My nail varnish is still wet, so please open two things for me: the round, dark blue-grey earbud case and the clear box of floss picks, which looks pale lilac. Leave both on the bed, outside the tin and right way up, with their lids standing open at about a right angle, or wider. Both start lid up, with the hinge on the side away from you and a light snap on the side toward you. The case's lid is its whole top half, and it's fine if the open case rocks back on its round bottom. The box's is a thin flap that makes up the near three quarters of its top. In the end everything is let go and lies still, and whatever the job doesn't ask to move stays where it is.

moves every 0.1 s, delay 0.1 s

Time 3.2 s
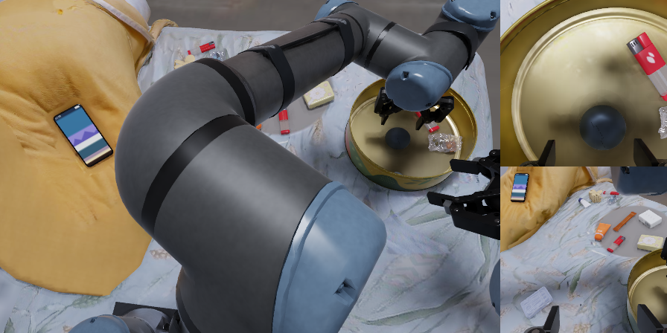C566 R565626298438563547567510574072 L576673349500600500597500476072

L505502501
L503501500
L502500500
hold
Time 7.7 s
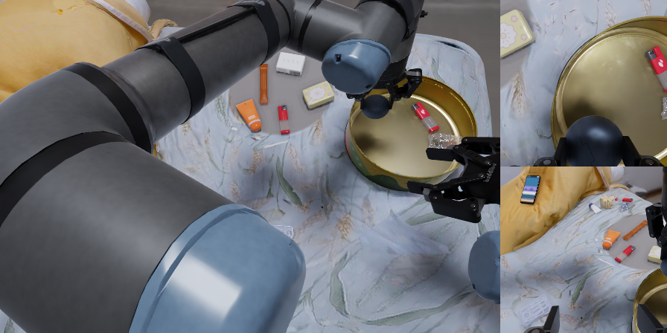C566 R558631306432560542558509581072 L555655352518598501597483484053

R440541557508474506500 L397499505495501489490
R439541557508474506500 L406500486496501489490
R439540557508475506500 L415501468496501490490
R445537552508477506500 L430502454497501492490
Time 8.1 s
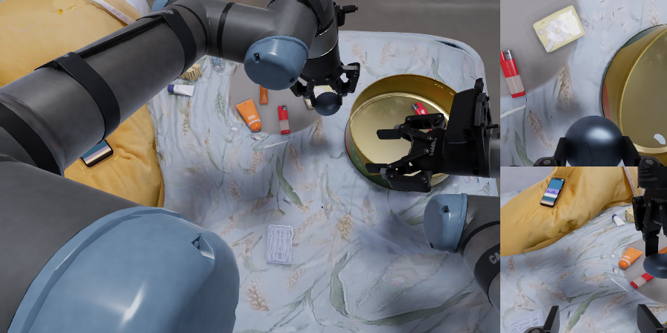C566 R544640319421554530539506592072 L531654353527596497595473484053

R451533547507480505500 L443502447497501493490
R462526536506484504500 L459503453498501495490
R471520527504488503500 L471503461498500496490
R482513517503492502500 L482503474
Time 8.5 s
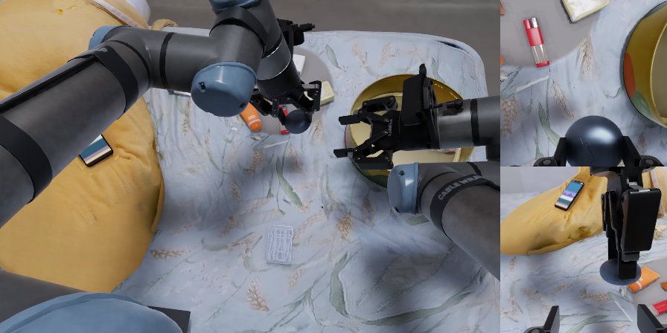C566 R532648331415549519523502597072 L516654342532594495593467483053

R489508510501495501500 L490502484
R494504506 L495502491
R497502503 L497501495
R499501501 L499501498
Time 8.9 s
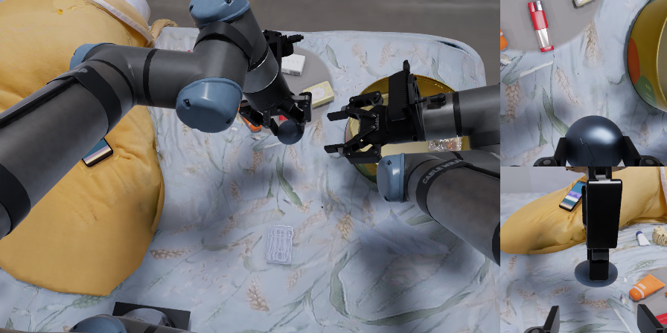C566 R528650334413547515517500598072 L513654337534594494592465484053

hold
hold
hold
hold
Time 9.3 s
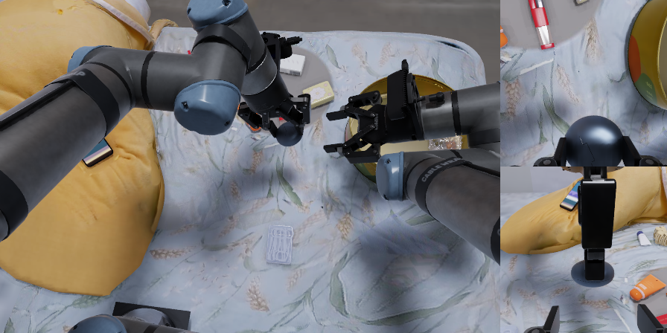C566 R528650334413547515517501599072 L512655337534594494592465484053

hold
hold
hold
L501498502
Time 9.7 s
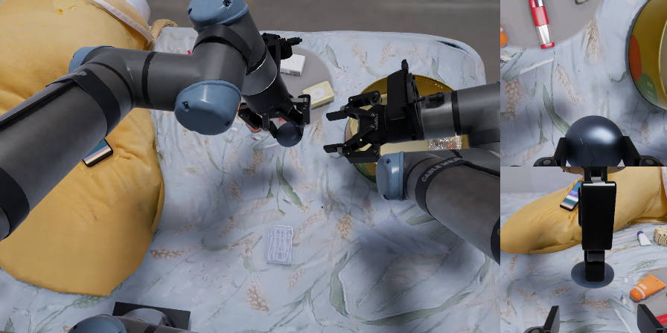C566 R528650334413547515517501599072 L512655337534594493592465484053

L500498501
hold
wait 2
R494503501
R489505502
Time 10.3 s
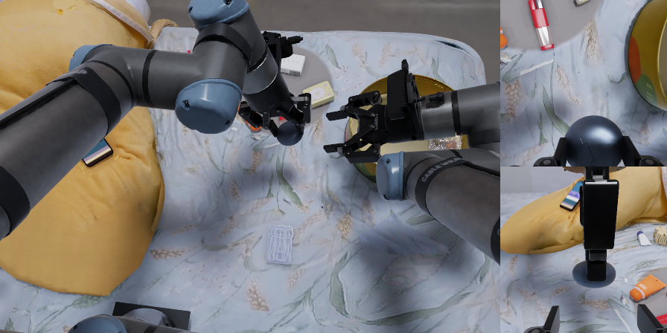C566 R528650334413547515517500599072 L513655337534594494592465484053

R475513505
R462519507
R457522507
R455523507499500499500
